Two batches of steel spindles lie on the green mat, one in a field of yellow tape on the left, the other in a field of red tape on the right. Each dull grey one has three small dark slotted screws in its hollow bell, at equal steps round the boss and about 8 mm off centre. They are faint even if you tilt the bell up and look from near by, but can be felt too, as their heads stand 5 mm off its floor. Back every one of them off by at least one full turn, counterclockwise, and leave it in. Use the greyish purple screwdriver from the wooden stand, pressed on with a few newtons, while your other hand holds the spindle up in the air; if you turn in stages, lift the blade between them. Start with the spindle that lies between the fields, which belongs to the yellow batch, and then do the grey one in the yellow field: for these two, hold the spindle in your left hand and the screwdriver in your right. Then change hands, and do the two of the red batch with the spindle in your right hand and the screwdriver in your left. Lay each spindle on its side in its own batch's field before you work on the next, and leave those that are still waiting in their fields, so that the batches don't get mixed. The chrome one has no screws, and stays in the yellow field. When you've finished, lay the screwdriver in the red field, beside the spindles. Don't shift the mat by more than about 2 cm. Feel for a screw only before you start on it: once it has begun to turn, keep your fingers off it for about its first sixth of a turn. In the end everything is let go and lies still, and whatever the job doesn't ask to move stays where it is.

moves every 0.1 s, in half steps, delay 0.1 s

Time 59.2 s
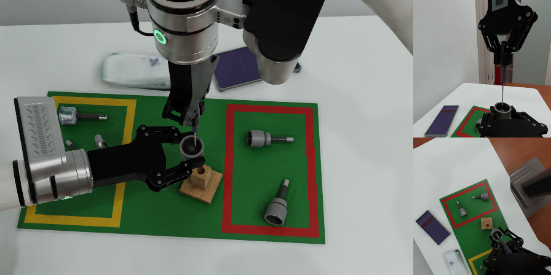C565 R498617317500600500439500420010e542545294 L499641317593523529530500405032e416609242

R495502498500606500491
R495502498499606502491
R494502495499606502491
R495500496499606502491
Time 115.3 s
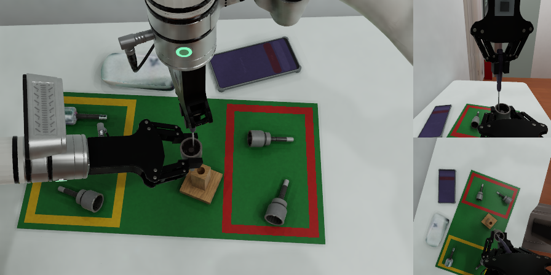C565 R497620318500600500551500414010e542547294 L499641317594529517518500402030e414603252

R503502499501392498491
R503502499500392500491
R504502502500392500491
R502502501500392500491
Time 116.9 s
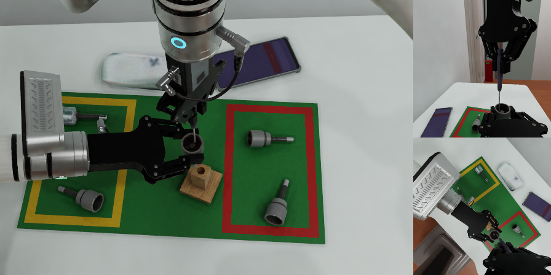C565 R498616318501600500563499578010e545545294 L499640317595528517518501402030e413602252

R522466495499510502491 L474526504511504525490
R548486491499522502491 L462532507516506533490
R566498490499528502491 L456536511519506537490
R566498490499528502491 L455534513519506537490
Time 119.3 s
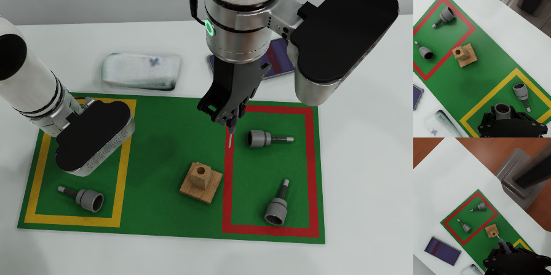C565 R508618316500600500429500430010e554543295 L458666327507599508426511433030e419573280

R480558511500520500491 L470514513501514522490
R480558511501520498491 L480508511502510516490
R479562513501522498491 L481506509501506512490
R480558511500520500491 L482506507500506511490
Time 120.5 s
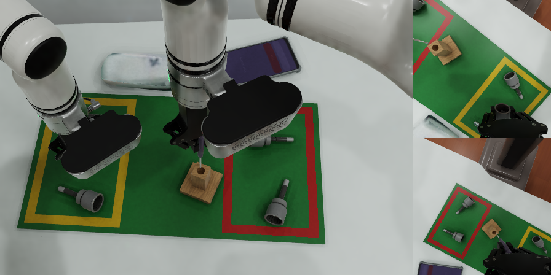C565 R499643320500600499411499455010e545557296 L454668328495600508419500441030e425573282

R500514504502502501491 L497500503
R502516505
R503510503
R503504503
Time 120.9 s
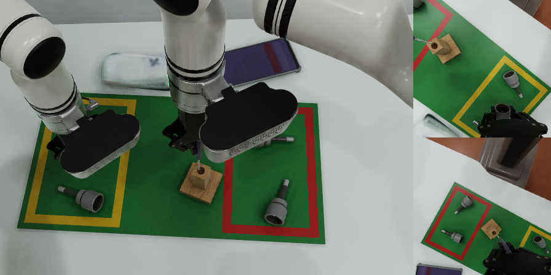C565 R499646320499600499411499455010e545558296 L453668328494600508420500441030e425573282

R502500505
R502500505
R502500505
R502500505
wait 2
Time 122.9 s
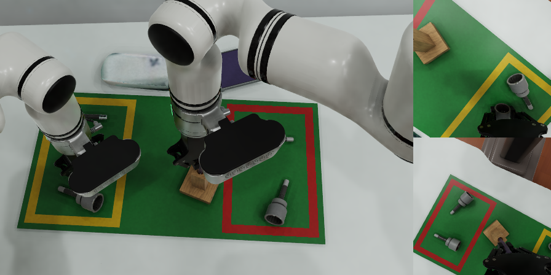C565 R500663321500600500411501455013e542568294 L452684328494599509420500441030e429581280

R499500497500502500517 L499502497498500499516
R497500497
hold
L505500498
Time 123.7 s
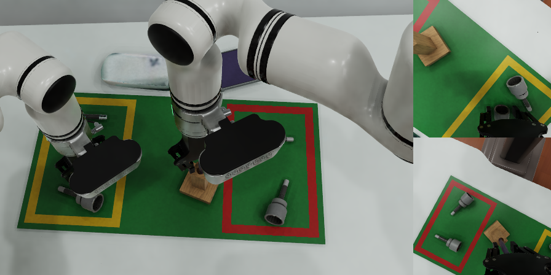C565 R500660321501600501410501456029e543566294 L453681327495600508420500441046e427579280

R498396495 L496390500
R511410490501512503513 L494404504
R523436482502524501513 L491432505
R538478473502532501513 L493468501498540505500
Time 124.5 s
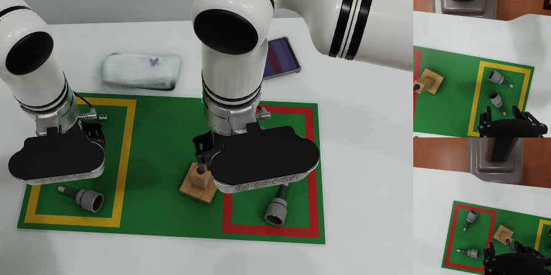C565 R512648313503600504400503491046e560559297 L452662326494599508400493504046e421568282

R549550474505534502500 L500498504495590506500
R532532483504520502500 L496498505498552505500
R532530483502522501500 L498496504498554505500
R538538480504534500500 L498498504495582506500
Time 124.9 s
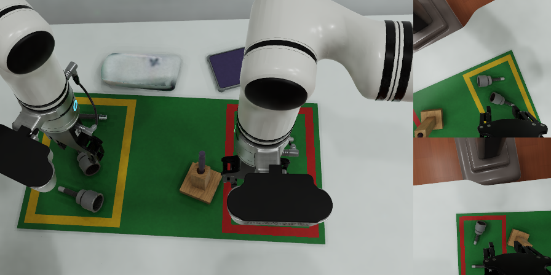C565 R519656310503600507401502512046e568563296 L453662326494600508416491554046e422567283

R530530481503520499500 L497498503498552504500
R527526484504518502500 L498498504498552504500
R535532481505530502500 L497500503495582506500
R537530477502524501500 L508488501496558505494
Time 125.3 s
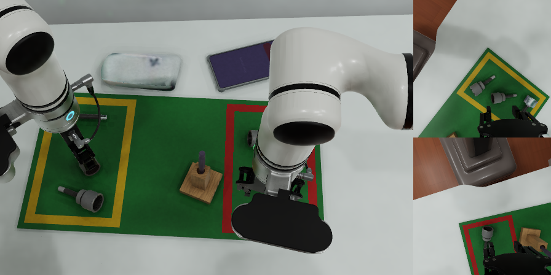C565 R527663306504599509405501531046e574566295 L452662326494600508457491590046e422566283

R522520486501516503500 L523478502497522501494
R510508493502508501500 L543466497498520499486
R504504495 L555458494497526501489e531468514
R498500499 L553460493496524500493e533470515
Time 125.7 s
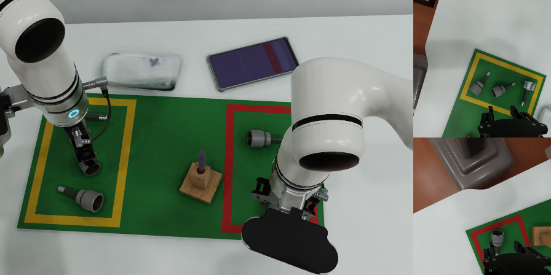C565 R530665304505599509407501538046e577569293 L460656325495600507473492596033e426563285

L556464497496526498500
L560466494496528500500
L556472492497524501500
L558476493498526499500
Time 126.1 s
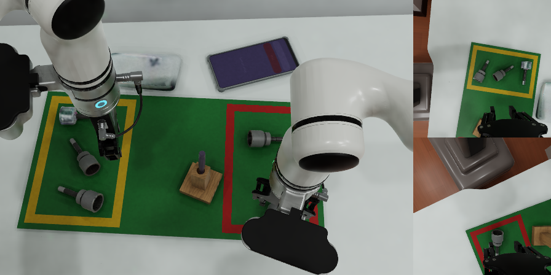C565 R530665304505599509407501538046e577569293 L471649324496600505491495599032e434558287

L563480491496532498500
L553484493496524498500
L556492492496524500500
L559496491496530500500
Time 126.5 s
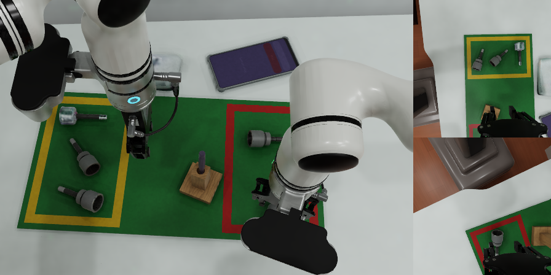C565 R530665304504599510407501538046e577569294 L481646323497600503510497599032e442557288

L557496490496524498500
L543502491498518499500
L538504493498518499500
L537504495498518499500
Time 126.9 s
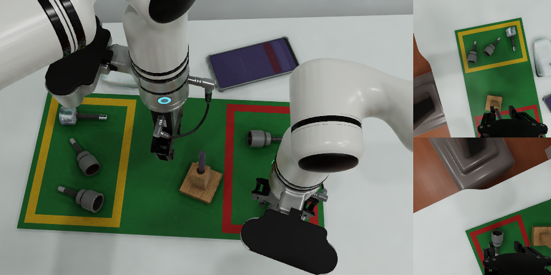C565 R530665304504599510407501538046e577569294 L491646321499600502526499597032e451557288

L530504496498514499500
L524504495498510499500
L517502497498506499500
L516502498500506500500
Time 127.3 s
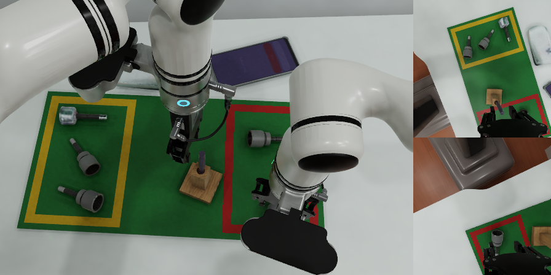C565 R530665304504599510407501538046e577569294 L496647321499600501533500594032e456558287

L516504498500506500500
L517504497498508499500
L516502498498508499500
L512502499
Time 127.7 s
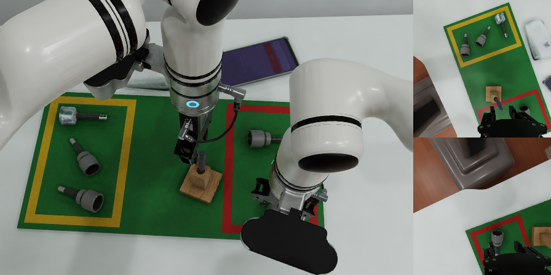C565 R530665304504599510407501538046e577569294 L499648321500600500538500593032e459558286

L505502498
hold
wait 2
R501520503 L504514502
R502540505 L505530504497500501500
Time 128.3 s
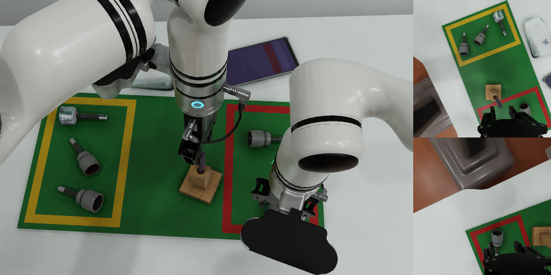C565 R530666304505599510407501537046e577570293 L500649320500600500538500592032e462560285

R503554503 L504540502497500503494
R501552503 L505540498497500501494
R500544500 L506536496497502501495
R500534500 L503528497
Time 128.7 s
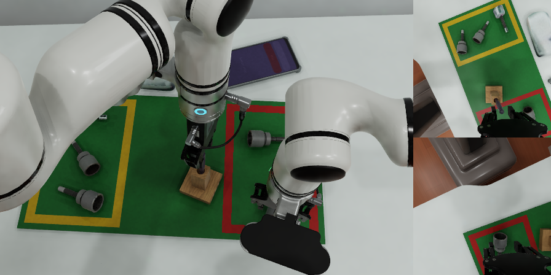C565 R530676305505599510407501537046e576575292 L499656321499600498539503592026e468563283

R500526500 L504524495e512512492
R502522501 L503520497
R502518501 L500518500
R502516501 L502516501
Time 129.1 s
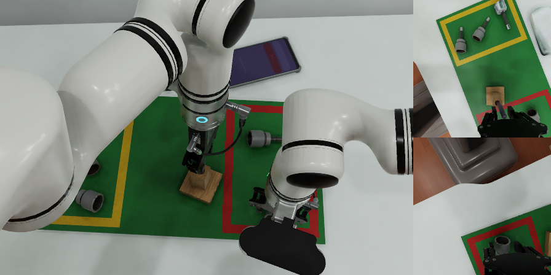C565 R530680305505599510407501537046e575578291 L500660321498600497539503592026e472566281

R501516503 L503516499
R500512500 L503510499e501506498
R500512500 L503508499e498504499
R500512500 L499510502e498506499
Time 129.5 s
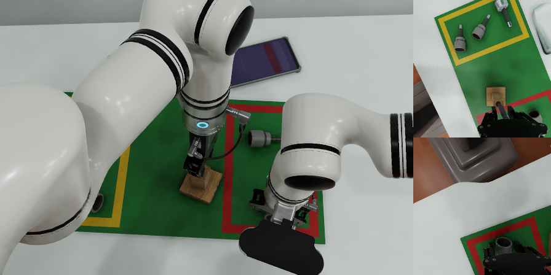C565 R530683306504599510407501537046e575579291 L500663320499600497539503592026e474567279

R502508501500500500460 L499508502500500500475e497504501
R502504501499500502460 L499504502500500500475e497502503
R502502501500502500467 L499500502500500500486e494500504
R502502501500502500469 L502500501500500500491e494498504
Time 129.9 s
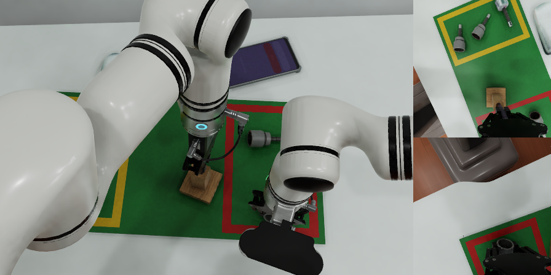C565 R530683306504599510407500537033e575580291 L500664320499600497539503592010e475568279

R502502501500500500469 L502500501500500500491e491498505
R502502501500500500469 L500500500500500500491e491498505
Le490498507
hold
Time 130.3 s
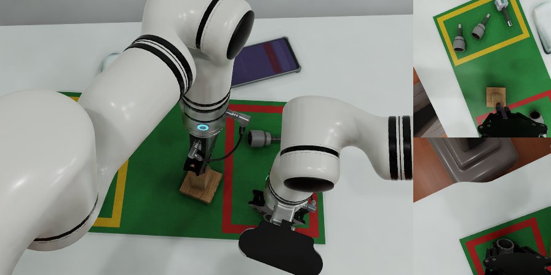C565 R530683306504599510407500537033e575580291 L500664320499600497539503592010e475568279

hold
hold
hold
hold
hold
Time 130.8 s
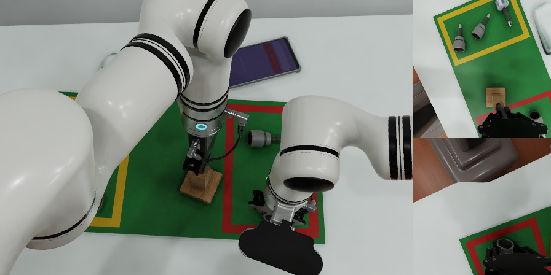C565 R530683306504599510407500537033e575580291 L500664320499600497539503592010e474568279

hold
R502496501 L502496501
R502492501 L500492500
R501480498 L500484500
R499472497 L500476500
R497436492 L499458502
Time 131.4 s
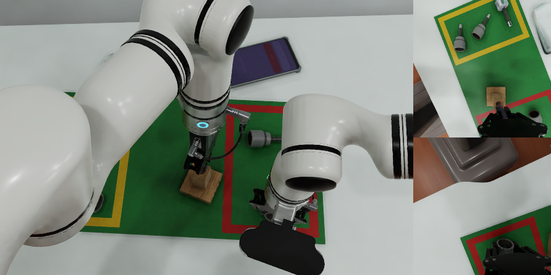C565 R530680306504599510407500537033e576577291 L501661320499600497539503592010e472566280

R499402488 L495446502e453466527
R494404495499506506490 L490438507
R496422500500512509490 L493438506
R490452502501520518490 L498432504503500499491
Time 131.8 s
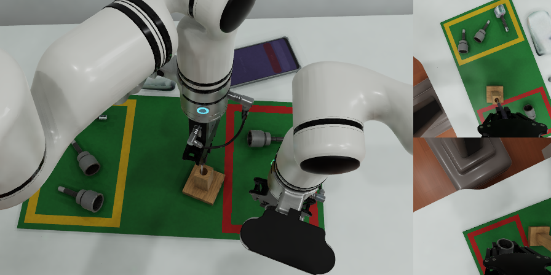C565 R528663304501599510409497541033e580570292 L500650320499600497538503592010e466559284

R484472506502524525490 L498428504
R486486507501528527490 L489428491505506498491
R485488513503528528490 L481432474505510498491
R493494510501518518490 L478458481503508499491
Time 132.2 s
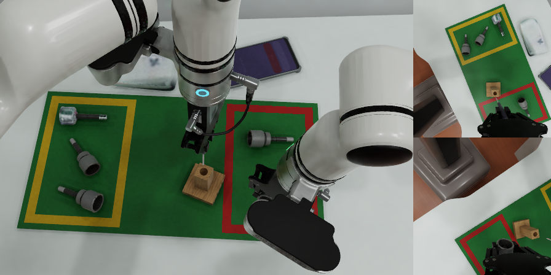C565 R524658306484598513420480556033e588568289 L500637317500600500543500590010e458552286

R497494507500514515490 L472468479502510501491
R490490509499516517490 L471468456500516500491
R490492509498518519490 L464462449500518500491
R490492509497518521490 L460462452500518500491
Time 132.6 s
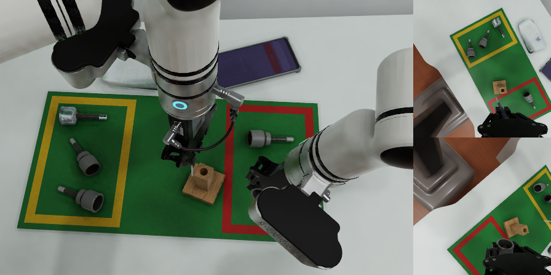C565 R522657307474596514429471564033e595571285 L495630309500600500552500586010e447547288

R490492509497520521490 L463462451500518500491
R490492509498520519490 L465464451500518500491
R490490509497518521490 L464464449500518500491
R489490510497518523490e527504473 L464464449500518500491
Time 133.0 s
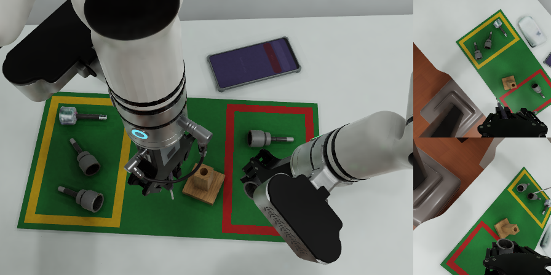C565 R518655309463591517442463573033e600573279 L489623298501600500563500577010e438542287

R490492507494518519490e525504474 L463464451501518503491
R487490505491520525490 L468466455501516503491
R482486507491524531490 L470468458500516500491
R482488505486526531490 L481482478500548500491
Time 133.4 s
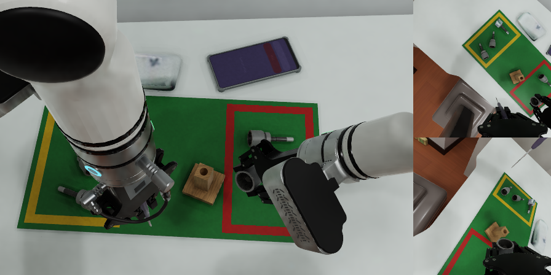C565 R515652311450584520460457581033e605576273 L483616287501600500573500569010e432538285

R482488507485524533490 L489496495502580501491
R479486508485524535490 L497500501500590500491
R480488506483524534490 L496502498499590502491
R477486507483522534490 L497502501500588500491
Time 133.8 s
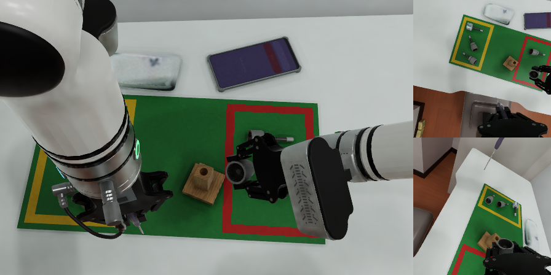C565 R511650313436573522482458589033e609581265 L482615287500600500599500511010e430539285

R476484509481522533490 L500502500500590500491
R478484510480520535490 L498502499499590502491
R478484510480518535490 L498502499499590502491
R477484507476518535490 L505516502500550500491
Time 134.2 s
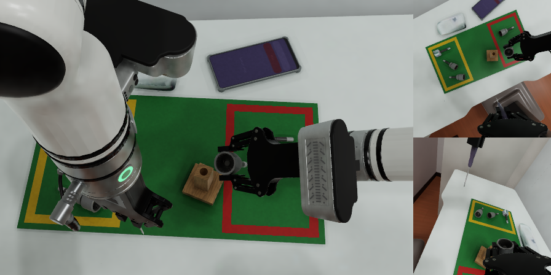C565 R507647315423560523502467594033e608589259 L482615287500600500583500445010e431542286

R475482506477518536490 L513530506500510500491
R479484508479514532490 L523550508
R482488505481510529490 L529562509
R482486507482510525490 L532564506
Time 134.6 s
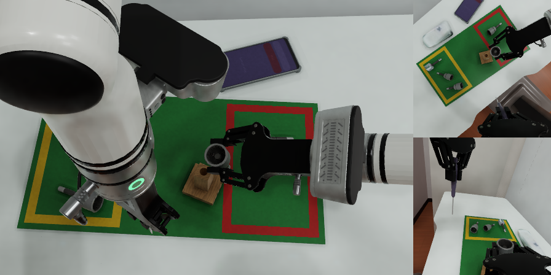C565 R503644317414546523515481597033e604597254 L485624289500600501581501441010e434547287

R483486503483508523490 L531558505
R487486505487506520490 L526550505
R490488507488506517490 L520542505
R491490505492506514490 L518534504
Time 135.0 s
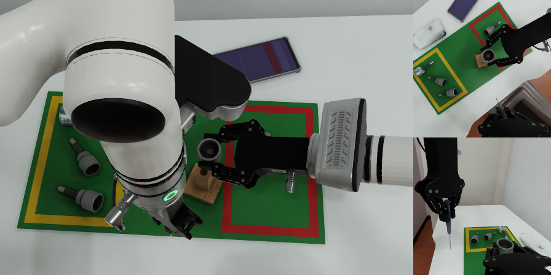C565 R501643317410538522521492597033e601601253 L490634290500600500581500441010e438553288

R493490506492504512490 L514528504
R494492504494504508490 L510522502
R496490505497504507490 L508518501
R496490505497502507490 L508514501
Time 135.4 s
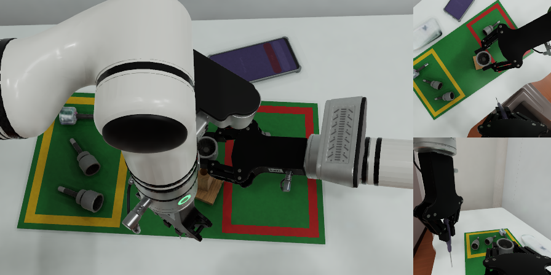C565 R500642318409534523523495597033e599603252 L493639290500600500581500441010e440556288

R498492505494502508490 L507514503
R498490505496504509490 L507514503
R496490505497504507490 L505516502
R498492504496502505490 L504512502
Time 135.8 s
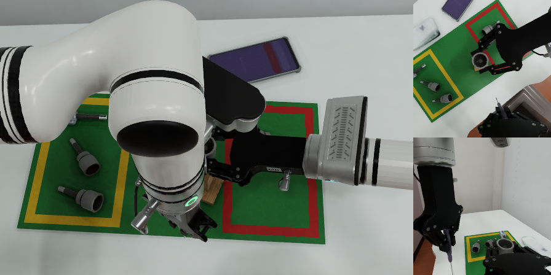C565 R499642318408531523524499597033e598604252 L494642291500600500581500441010e441558288

R498494504 L502506501
R498492504
R501494503
R501494503
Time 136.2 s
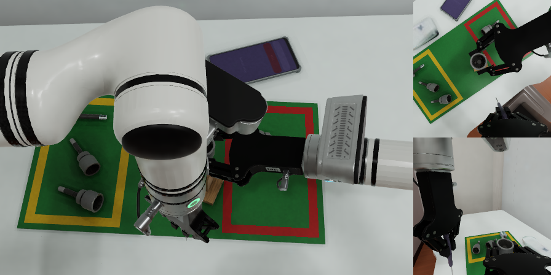C565 R499642318408531523524500597033e598604252 L494642291500600500581500441010e442558288

R501494503
R501496503
hold
hold
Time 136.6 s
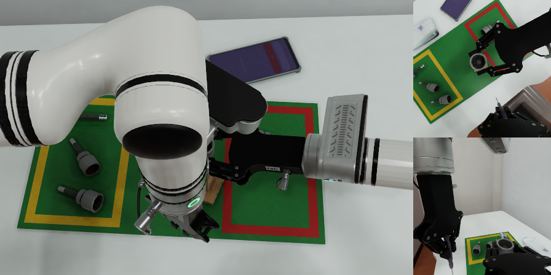C565 R499641318407530523524500597033e598604252 L494642291500600500581500441010e442558288

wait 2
L503474512
L505448522
L509414539
L507396547
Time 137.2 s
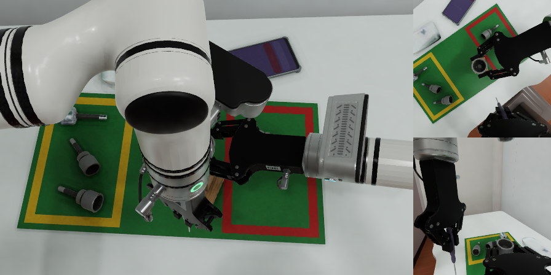C565 R499641318408530523524500597033e598604252 L495634294500600499581499441010e444553288

L512390556
L513394554
L516428557
L515462555
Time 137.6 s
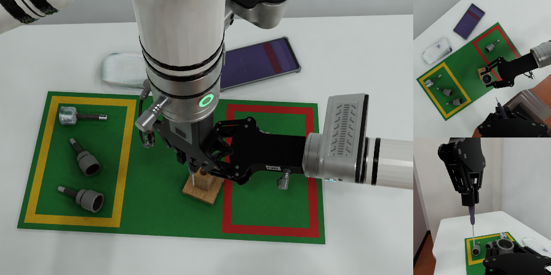C565 R499641318408530523524500597033e598604252 L498614306501600500581499441010e450543287

L511482544
L512486532
L510496526
L508502521
